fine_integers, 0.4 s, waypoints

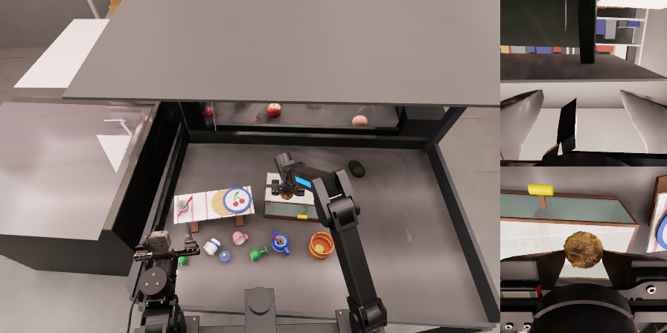R 485 -109 214, 28 -2 -96, 8 100 0, 49. L 245 260 455, 99 5 -11, -5 100 -3, 84. Camera -84 30 1219, 57 0 -82, -3 -100 -2
48500,-10868,21447,1142,28589,-150,4946,24539,26004,45465,-681,16765,123,8380

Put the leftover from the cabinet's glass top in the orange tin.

36175,-20747,16512,5103,29709,27,3784,24539,26003,45471,-680,16762,124,8380
